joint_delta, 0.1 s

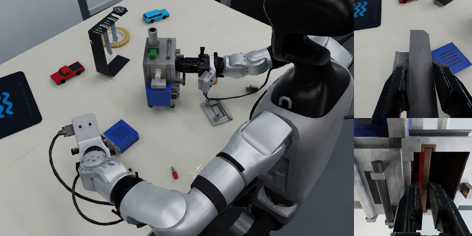R joints -39 -54 56 -11 -33 11 -18, 348 -47 129, 77 64 0, 0 0 100, 13. L joints -17 88 -22 5 -72 11 -24, 340 270 110, 76 -39 -53, -47 -88 -3, 28. Camera -78 437 711, 40 -46 -79, -75 -66 0

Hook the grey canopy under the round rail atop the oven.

R509493497490499503492499 L470545521472432576469472
